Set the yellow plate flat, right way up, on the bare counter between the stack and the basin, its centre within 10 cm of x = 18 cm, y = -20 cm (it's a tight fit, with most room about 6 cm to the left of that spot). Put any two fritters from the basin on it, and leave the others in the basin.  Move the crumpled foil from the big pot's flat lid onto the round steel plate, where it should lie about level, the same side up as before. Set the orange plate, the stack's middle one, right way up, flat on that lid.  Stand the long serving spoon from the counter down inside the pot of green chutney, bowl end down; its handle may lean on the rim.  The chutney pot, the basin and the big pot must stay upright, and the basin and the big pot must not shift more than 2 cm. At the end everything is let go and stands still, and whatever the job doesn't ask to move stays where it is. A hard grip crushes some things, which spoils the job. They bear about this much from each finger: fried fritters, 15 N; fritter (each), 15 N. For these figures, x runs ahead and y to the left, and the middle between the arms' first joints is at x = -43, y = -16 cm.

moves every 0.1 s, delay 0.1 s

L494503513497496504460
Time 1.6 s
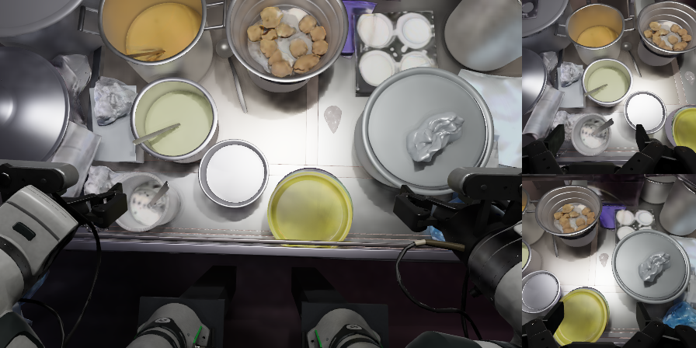C582 R566630264501587549600500497089e549583112 L429631265500588547600503495089e446581118

L488506525495491508460
L485508536493489510460
L486506534493489510460
L487505530494489509467
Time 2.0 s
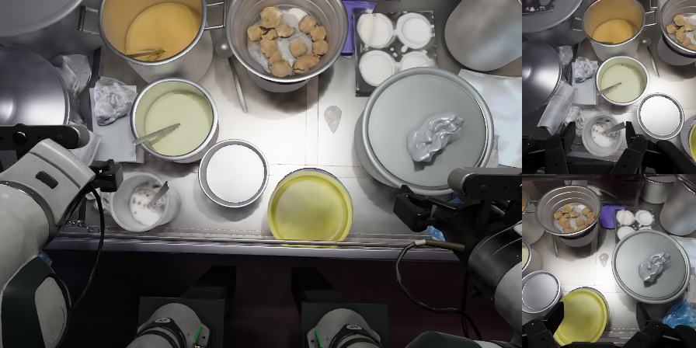C582 R566630264501587549600500497089e549583112 L424635277483591538599515508056e451570133

L489507531494489510476
L491511533495491509487
L492511534497492509500
L495511532500495507500
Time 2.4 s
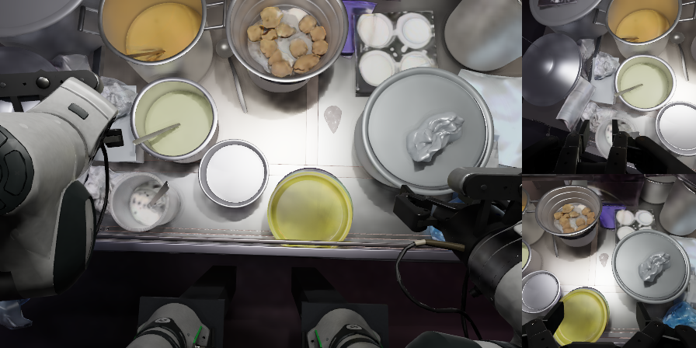C582 R566630264501587549600500497089e549583112 L420639290467590528594528520033e455561152

L497511531502497506500
L498513532503498506500
L499515532502498506500
L502516532502498506500
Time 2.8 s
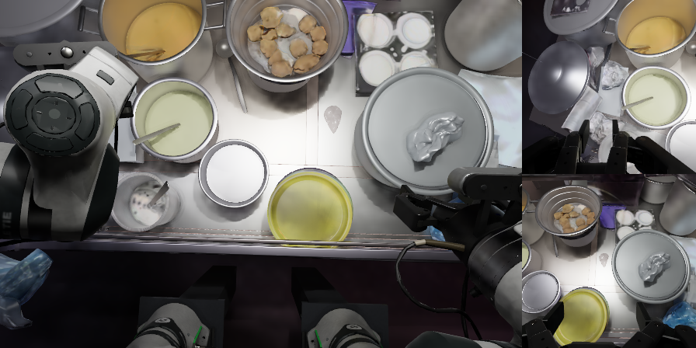C582 R566630264501587549600500497089e549583112 L419644303458586530590536524033e454557168

L502516531503498506500
L504517530503498506500
L506519529503498506500
L507520529503498505500
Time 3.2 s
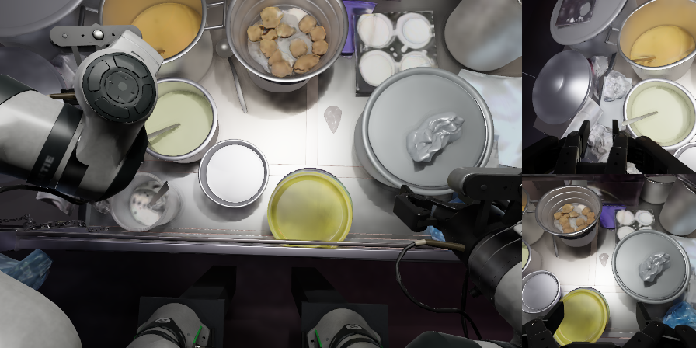C582 R566630264501587549600500497089e549583112 L422653316450580532586542528033e449556184

L508521527503498504500
L510523524504500503500
L511523523506501502500
L512524520506501501500
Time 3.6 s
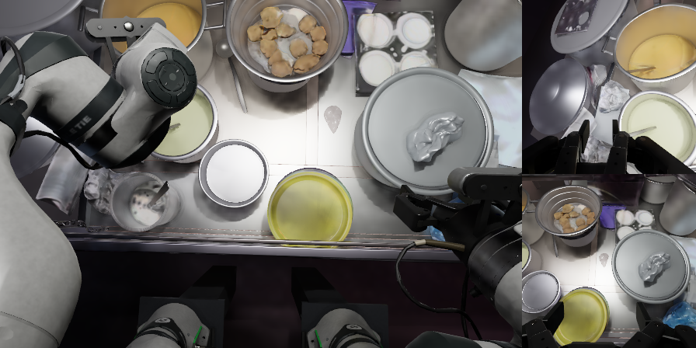C582 R566630264501587549600500497089e549583112 L426661325447577536584544531033e442558196

L513524520505501500500
L515526519505501501500
L516526518506501501500
L517526516506502501500
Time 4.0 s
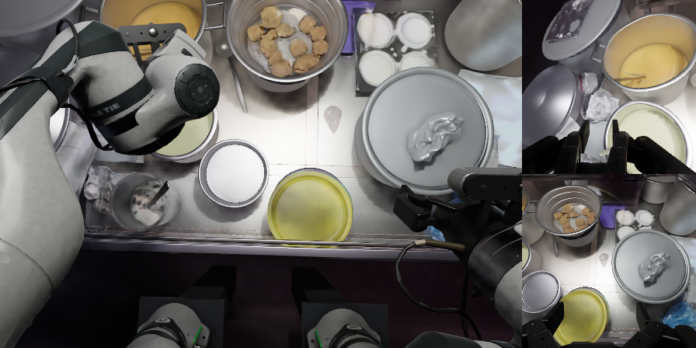C582 R566630264501587549600500497089e549583112 L432672332447574543585542533033e436561208

L515526515505502501500
L515527513505501501500
L517528512506501501500
L518527510506501501500
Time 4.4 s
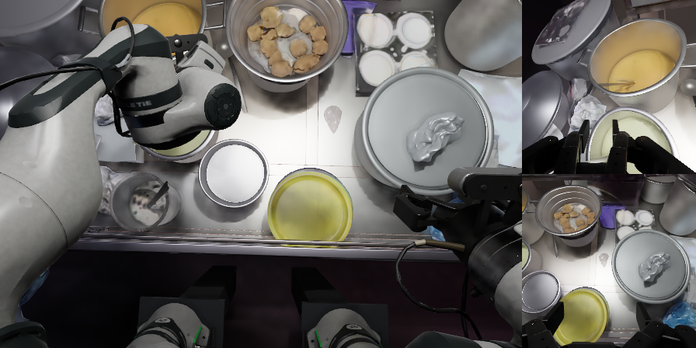C582 R566630264501587549600500497089e549583112 L439684337448570549585540534033e432567219

L518527509505501500500
L518527508504501499500
L518528506503502499500
L519528503503502499500
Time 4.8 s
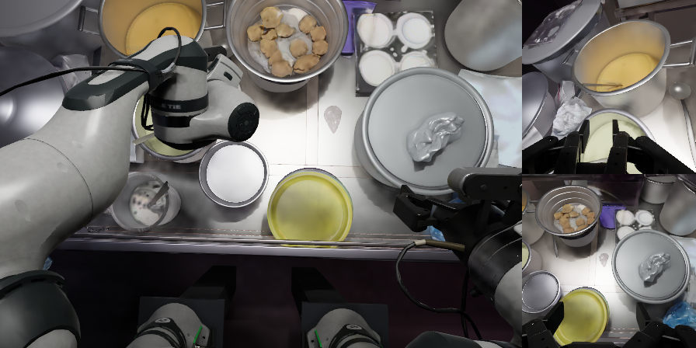C582 R566630264501587549600500497089e549583112 L446695340450567554586537534033e432573228

L520528502503501498500
L519527501503501498500
L519528500503501499500
L519528499504501499500
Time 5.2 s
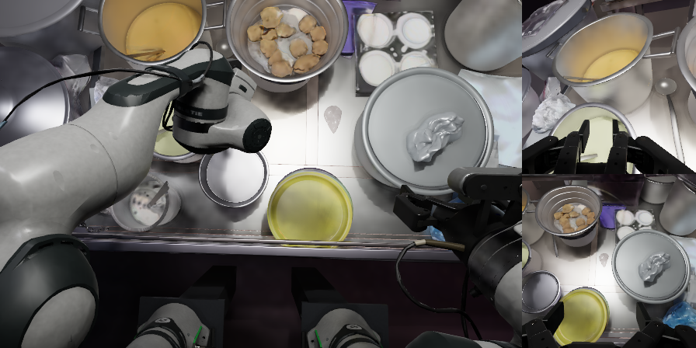C582 R566630264501587549600500497089e549583112 L454707339452567557588534534033e434580235

L521528499504501499500
L519527499503502498500
L518527500503502498500
L518528501503501498500
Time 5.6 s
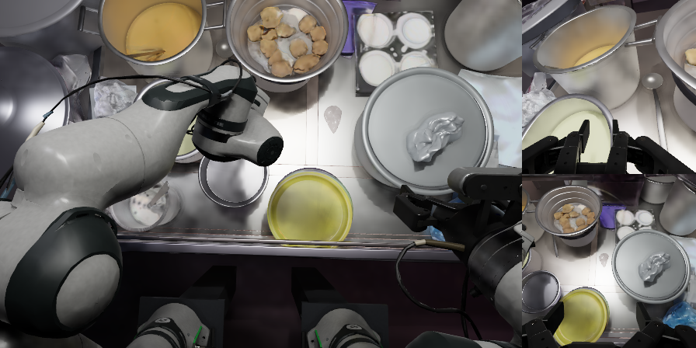C582 R566630264501587549600500497089e549583112 L463719338456565561590530533033e436587242

L519530501503501499500
L519530503504502499500
L517530504504502498500
L514530506503501498500
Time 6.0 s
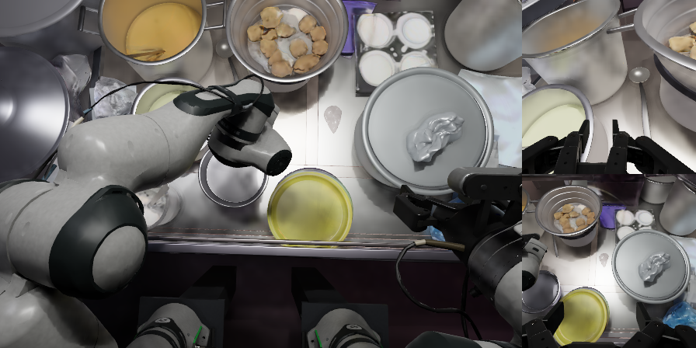C582 R566630264501587549600500497089e549583112 L471731339459563566591526533033e440597248

L513530508503501498500
L513531511503501497500
L512532511503502496500
L509531514502502495500
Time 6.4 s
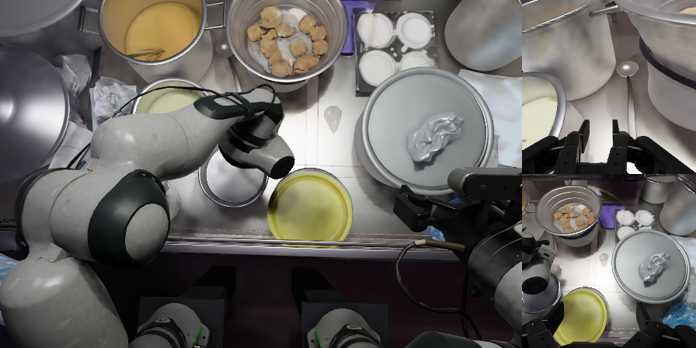C582 R566630264501587549600500497089e549583112 L476744342462562568592521532033e442608253

L508531515501501493500
L507530518501501493500
L506531519501501493500
L503529517500501493500
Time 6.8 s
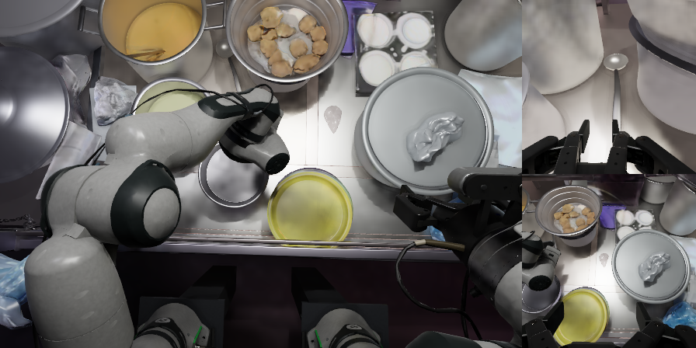C582 R566630264501587549600500497089e549583112 L478757348469564570594511531033e442620257

L502523516500501494500
L502516514501501495500
L502509507
L502509505500501498500
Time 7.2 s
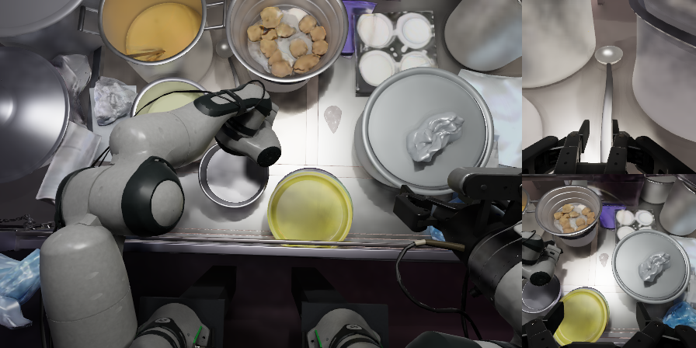C582 R566630264501587549600500497089e549583112 L478764353474566570595505531033e441628258

L501508507
L500509509500501498500
L500509506
L501506504500500498500
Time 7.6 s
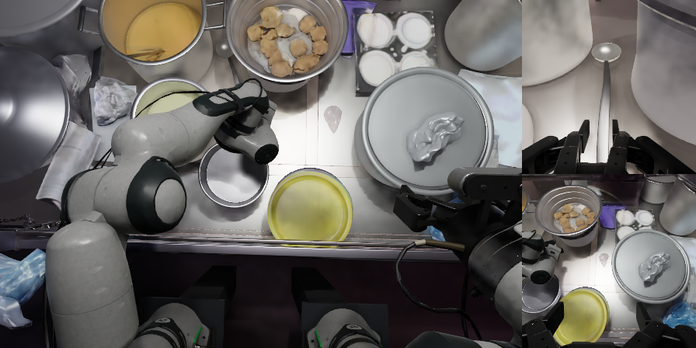C582 R566630264501587549600500497089e549583112 L478767356476567571595503530033e441632259

L501506505
L501507505500501498500
L501507505
L500504502
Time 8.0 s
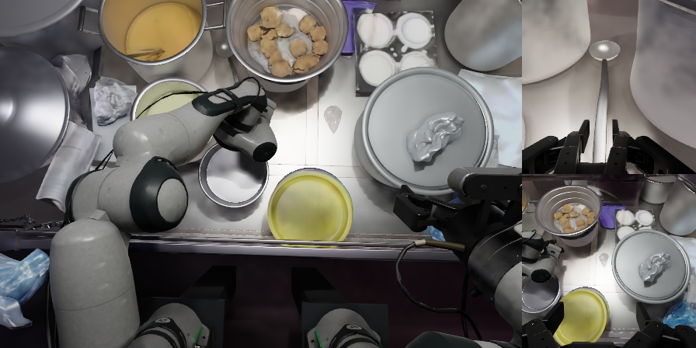C582 R566630264501587549600500497089e549583112 L478769358477567571596501530033e441635259

hold
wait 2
L500503502
L499504504
L498505505
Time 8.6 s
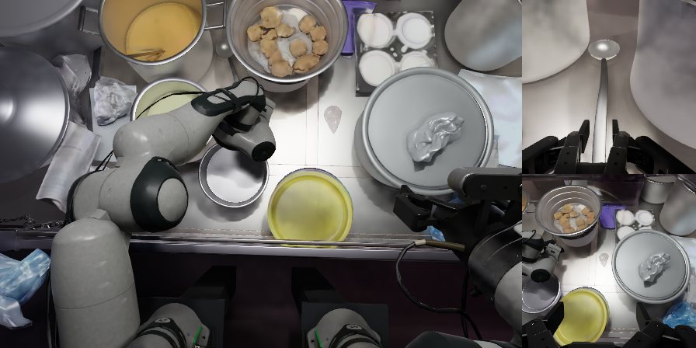C582 R566630264501587549600500497089e549583112 L478770359478567571596501530033e440636259

L498506504
L499506503
L499506503
L500506502
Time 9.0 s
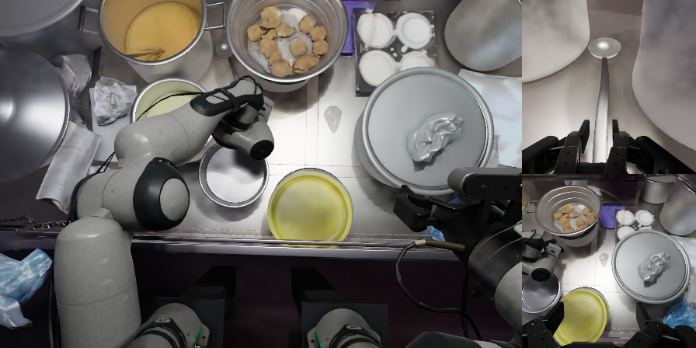C582 R566630264501587549600500497089e549583112 L477772360478567571596501530033e441639259

L500507502
L500506501
L500507501
L501507501
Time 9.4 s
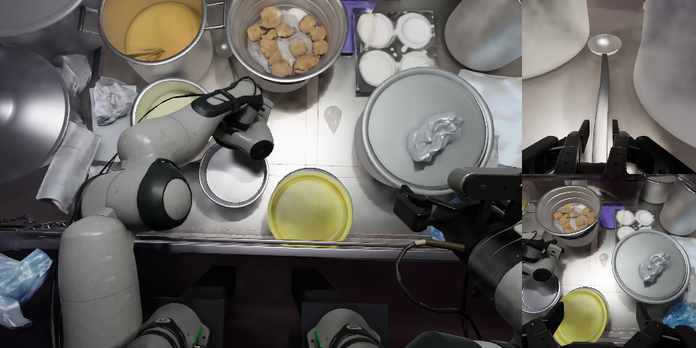C582 R566630264501587549600500497089e549583112 L477775360478567571596501529033e441641259

L501507501
L500508500
L500500500
hold
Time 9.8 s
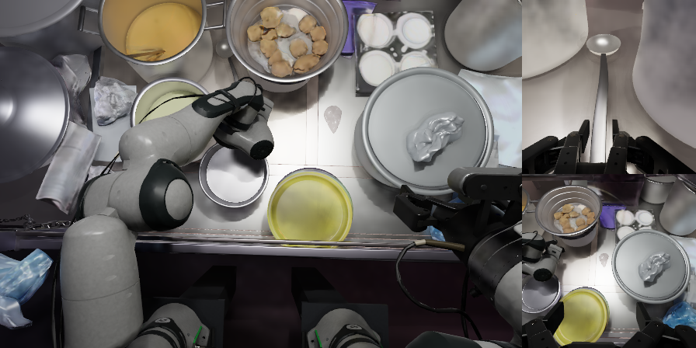C582 R566630264501587549600500497089e549583112 L477775361478567571596501529033e441642259

hold
hold
L500500501500500500467
L500500500
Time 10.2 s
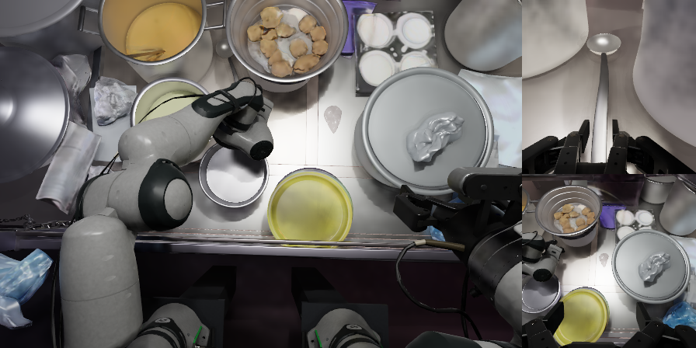C582 R566630264501587549600500497089e549583112 L477775360478567571596501529031e441642259

L500500500500500500504
L500500500500500500513
L500500500500500500516
L500500500500500500511
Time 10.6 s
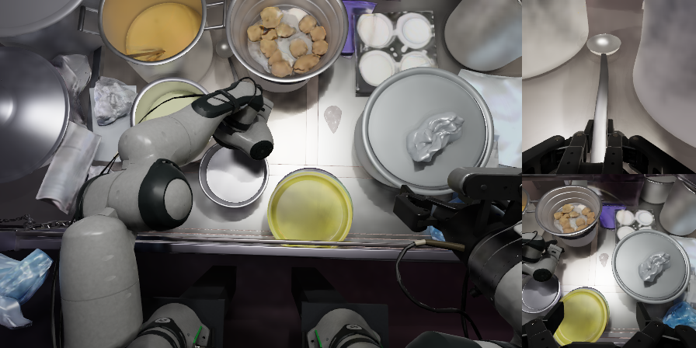C582 R566630264501587549600500497089e549583112 L477775360478567571596501529031e441642259

hold
hold
hold
hold
L501483486498502500467
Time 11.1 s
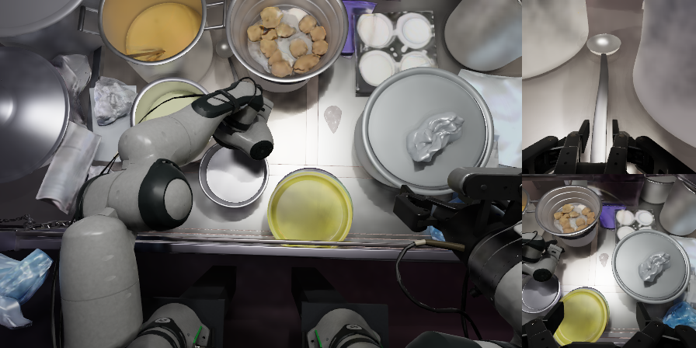C582 R566630264501587549600500497089e549583112 L477775360478567571596501529033e440638258

L503467472495504501467
L501454463494505501469
L500455464494505501480
L498461463494504501489
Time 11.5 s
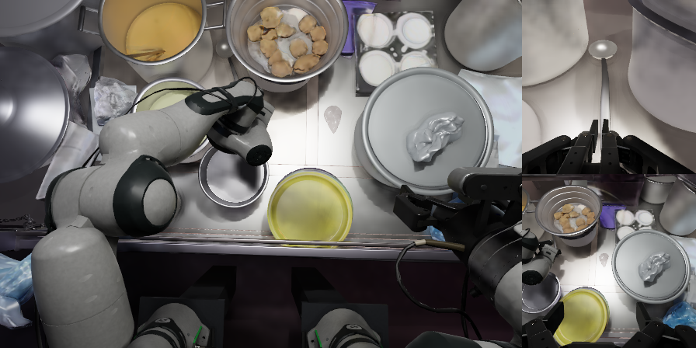C582 R566630264501587549600500497089e549583112 L479759348482572568598504522000e438620256

L497461464494504501500
L495456464492503502500
L493456463490502502500
L491455464490501502500
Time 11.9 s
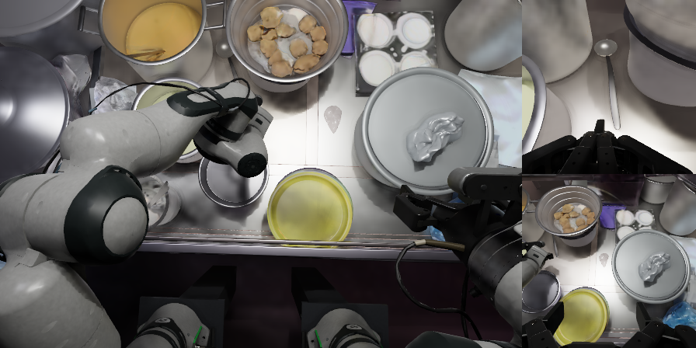C582 R566630264501587549600500497089e549583112 L477742333483578560598508517000e435599248

L490456463490502502500
L486456465490502503500
L485454468490502503500
L481452474489504503500
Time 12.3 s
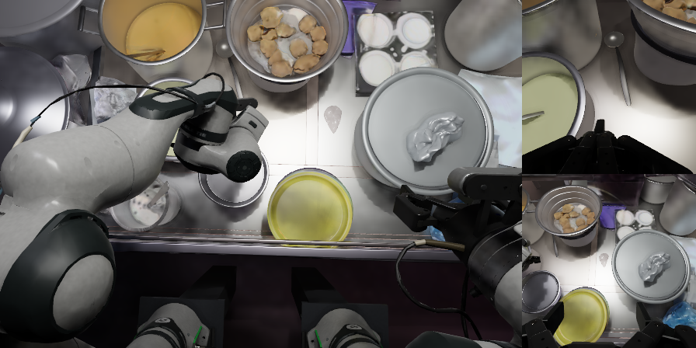C582 R566630264501587549600500497089e549583112 L472723320482585550598514512000e434579234

L479452477489505503500
L475451482489505502500
L476451483489506503500
L476457482489506503500
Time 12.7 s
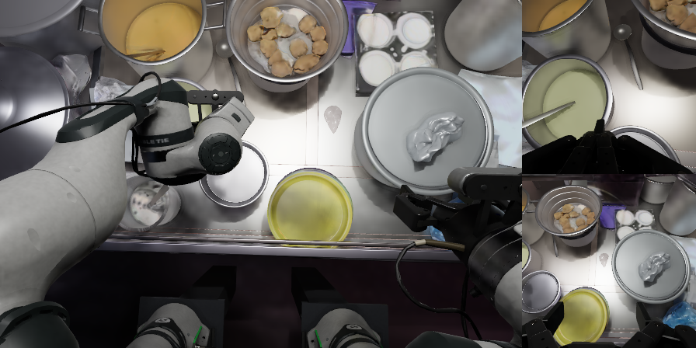C582 R566630264501587549600500497089e549583112 L462703312482591538598519502000e436565215

L485474486493504502500
L483477485493503501500
L491486491495503500500
L482486487491504499500
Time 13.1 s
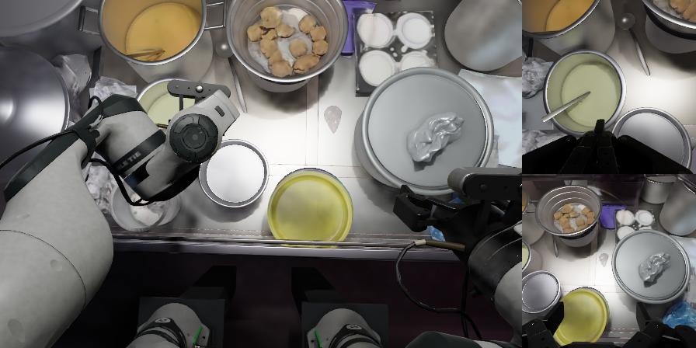C582 R566630264501587549600500497089e549583112 L455692307481594530598521495000e440559202

L481494480487505497500
L476499476484505494500
L475501477485505493500
L480511477484505493500
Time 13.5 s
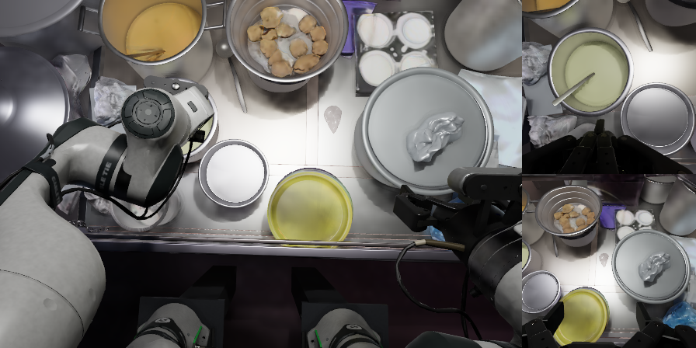C582 R566630264501587549600500497089e549583112 L445691298488599511598513484000e442557197

L479514480485505493500
L481520487486504494500
L482524490488504495500
L487529498493504498500
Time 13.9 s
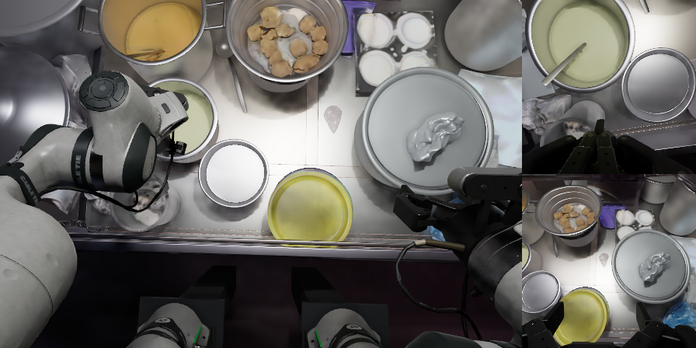C582 R566630264501587549600500497089e549583112 L437699291497600491597501477000e436560203

L488531503497503500500
L493533507498502501500
L495533510
L495532512498502501500
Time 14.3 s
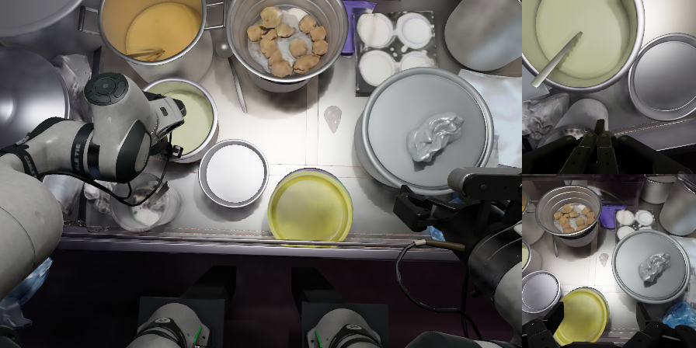C582 R566630264501587549600500497089e549583112 L433713292497599487597500474000e427565214

L495528508
L497519506
L498515504500501501500
L498514501
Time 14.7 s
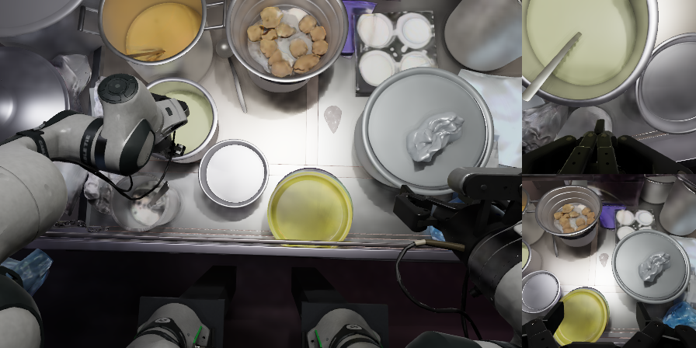C582 R566630264501587549600500497089e549583112 L431722294496599485596500472000e423571223

L499515502
L499511501
L499507501
L500506500
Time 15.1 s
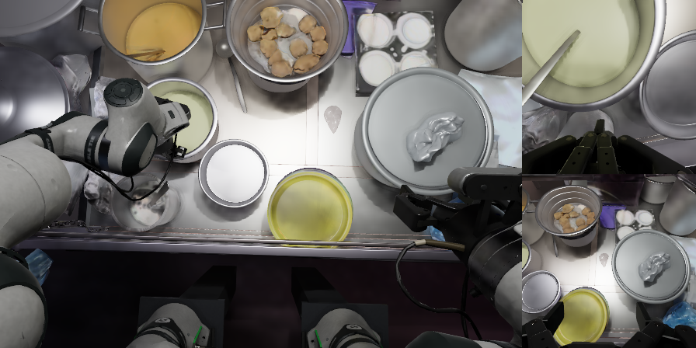C582 R566630264501587549600500497089e549583112 L431727294495599485596500472000e421574226

L500508500
L500508500
L499508500
L500507500
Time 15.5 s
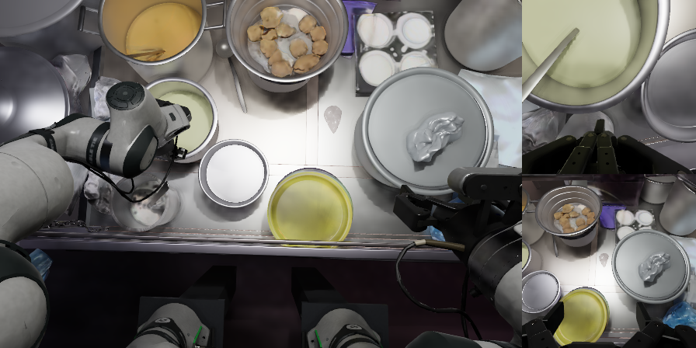C582 R566630264501587549600500497089e549583112 L431730293495599485596500472000e421575227

L500504501
hold
hold
hold
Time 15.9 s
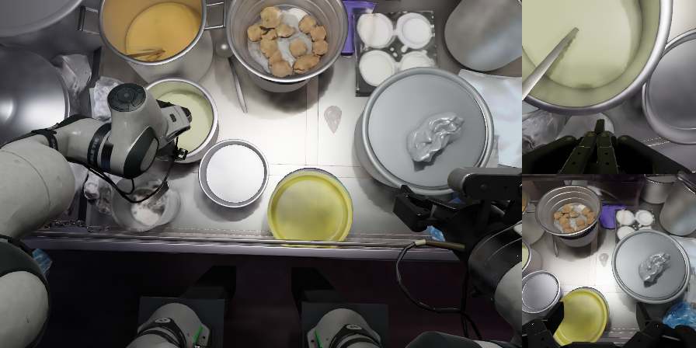C582 R566630264501587549600500497089e549583112 L431731293495599485596500472000e421575228

hold
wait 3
L512498507503498505533
L524497514507497510533
L533496518509497512531
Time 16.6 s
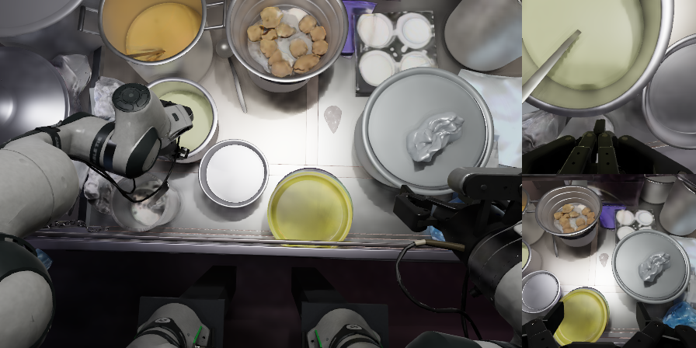C582 R566630264501587549600500497089e549583112 L435730296489599490596508474012e425575229

L530496516509496512521
L522499517510495511511
L524501517510496511500
L529504518512496507500
